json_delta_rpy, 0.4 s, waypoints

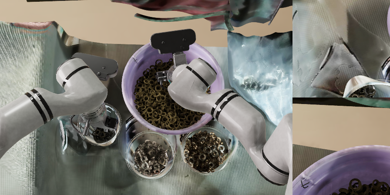R 486 -69 73, 39 6 -92, 14 -99 -1, 15. L 344 117 103, -1 0 -100, -26 -97 1, 23. Camera 113 12 1063, 30 -1 -95, -4 -100 0

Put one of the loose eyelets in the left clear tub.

{"right": {"position": {"x": -47.4, "y": 11.1, "z": 75.0}, "rotation": {"roll": -1.0, "pitch": 3.6, "yaw": -2.7}, "grip": 0.15}, "left": {"position": {"x": 7.1, "y": 24.9, "z": 102.1}, "rotation": {"roll": -0.5, "pitch": -3.5, "yaw": 1.6}, "grip": 0.41}}
